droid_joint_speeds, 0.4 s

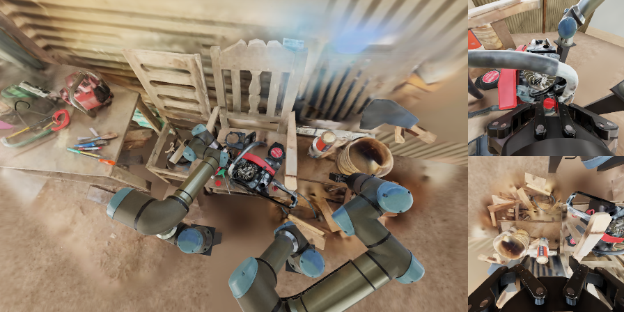R joints 44 -127 110 -95 -71 -40, 372 -369 420, 48 -1 -88, 2 100 0, 87. L joints 76 -80 110 -108 -128 -71, 446 160 166, -30 -57 -77, -88 47 0, 25. Camera 81 3 1206, 38 13 -92, 16 -98 -8

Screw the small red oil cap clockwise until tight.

[0.00, 0.00, 0.00, 0.00, 0.00, 0.00, 0.00, -0.09, 0.19, -0.36, 0.57, 0.19, 0.70, 1.00]
